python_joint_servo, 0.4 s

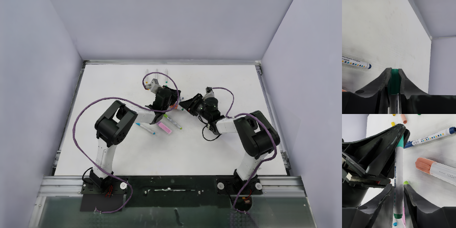R joints 24 103 39 46 -13 58, 390 -58 95, 76 59 -29, 7 -51 -86, 11. L joints -38 121 66 35 -18 -72, 468 -26 89, 90 -30 -31, 14 -48 87, 11. Camera -164 13 954, 50 -1 -87, 0 -100 1
right.servo_j([0.413, 1.790, 0.681, 0.804, -0.224, 1.010])
right.gripper.move(0.011)
left.servo_j([-0.662, 2.113, 1.157, 0.608, -0.321, -1.265])
left.gripper.move(0.011)

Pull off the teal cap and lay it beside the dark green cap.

right.servo_j([0.422, 1.783, 0.672, 0.794, -0.275, 1.007])
right.gripper.move(0.000)
left.servo_j([-0.543, 2.222, 1.337, 0.538, -0.248, -1.215])
left.gripper.move(0.000)
